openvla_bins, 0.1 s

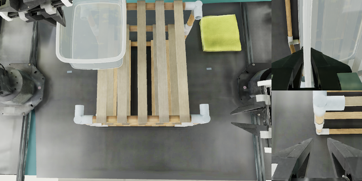R 241 67 508, -63 15 77, 0 -98 19, 18. L -170 -155 472, 30 21 93, 95 -9 -29, 4. Camera 811, -2 -20 -98

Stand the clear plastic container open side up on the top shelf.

128 128 128 128 128 128 57 139 132 126 128 128 129 0
